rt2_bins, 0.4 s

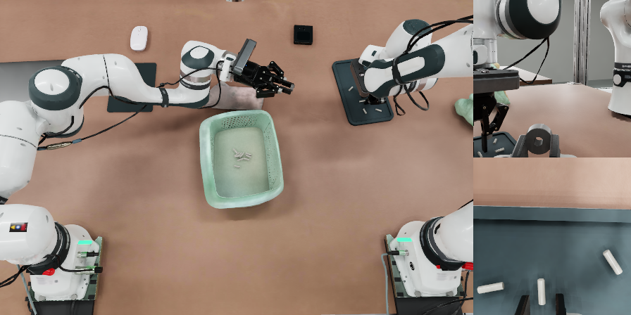R 500 -440 19, 0 0 -100, 98 19 0, 24. L 465 -145 147, -41 -91 0, -91 41 0, 21. Camera -94 18 1035, 35 0 -94, -1 -100 -1

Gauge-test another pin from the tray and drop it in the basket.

0 128 129 128 128 128 128 193 128 128 128 128 128 128 255
